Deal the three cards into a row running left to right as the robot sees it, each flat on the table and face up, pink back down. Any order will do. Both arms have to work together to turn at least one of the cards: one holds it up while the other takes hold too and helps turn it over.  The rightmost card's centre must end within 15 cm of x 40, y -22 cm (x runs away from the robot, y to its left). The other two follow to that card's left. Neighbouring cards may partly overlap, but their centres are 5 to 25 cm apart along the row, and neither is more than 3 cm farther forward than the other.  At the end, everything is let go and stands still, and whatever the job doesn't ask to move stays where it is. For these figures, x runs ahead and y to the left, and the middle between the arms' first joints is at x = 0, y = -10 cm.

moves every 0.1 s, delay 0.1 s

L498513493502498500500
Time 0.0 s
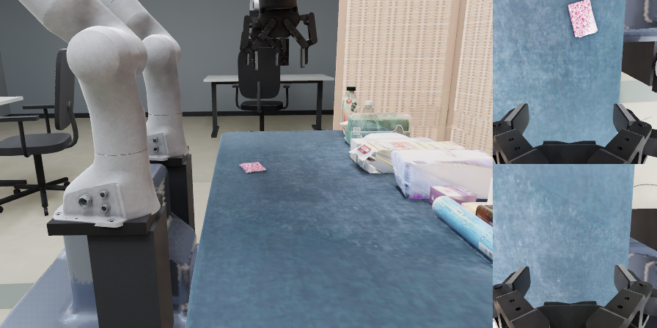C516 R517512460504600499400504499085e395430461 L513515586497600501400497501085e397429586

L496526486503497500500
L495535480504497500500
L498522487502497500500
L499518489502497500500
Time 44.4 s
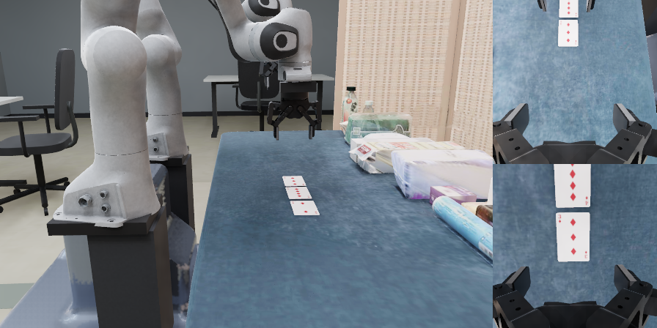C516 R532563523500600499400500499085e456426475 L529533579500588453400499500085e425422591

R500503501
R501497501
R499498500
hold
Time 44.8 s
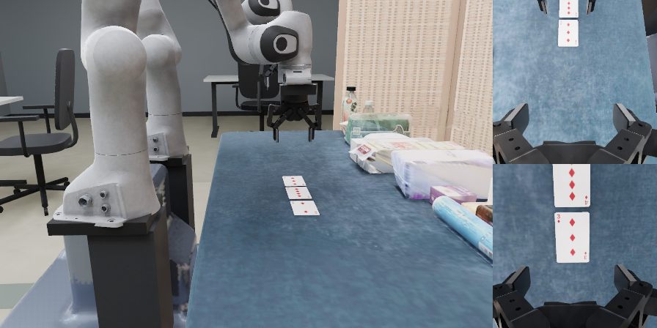C516 R532564524500600500400500499085e457426475 L529533579500588453400499500085e425422591

hold
hold
hold
hold
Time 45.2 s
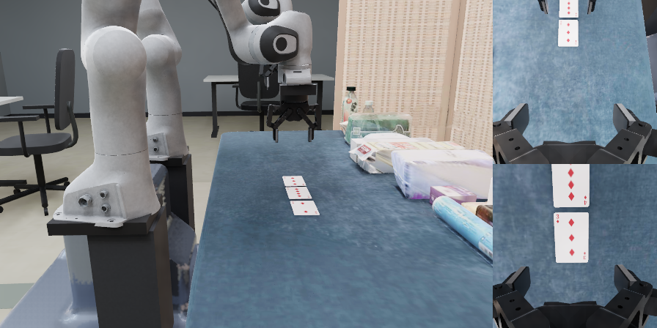C516 R532565524500600500400500499085e457426475 L529533579500588453400499500085e425422591

hold
hold
hold
hold
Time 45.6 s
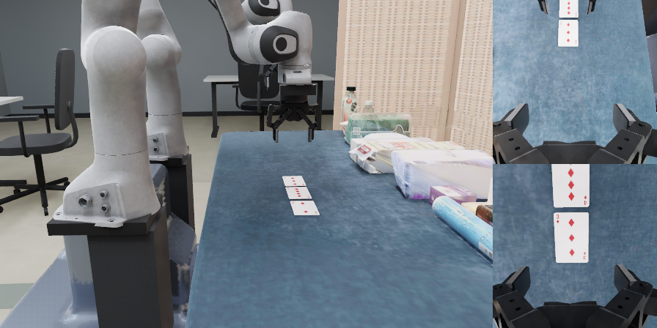C516 R532565523500600500400500499085e457426475 L529533579500588453400499500085e425422591

hold
hold
hold
hold
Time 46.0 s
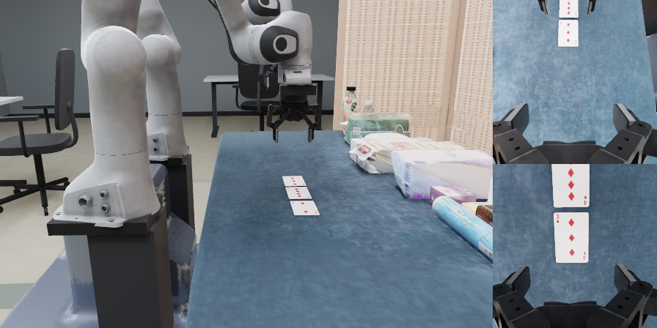C516 R532565523500600500400500499085e457426475 L529533579500588453400500500085e425422591

hold
hold
hold
hold
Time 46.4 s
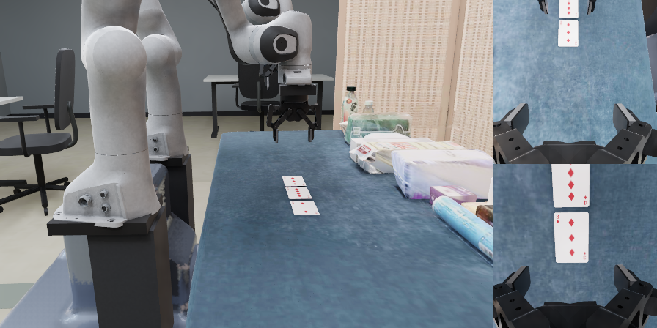C516 R532565523500600500400500499085e457426475 L529533579500588453400500500085e425422591

done
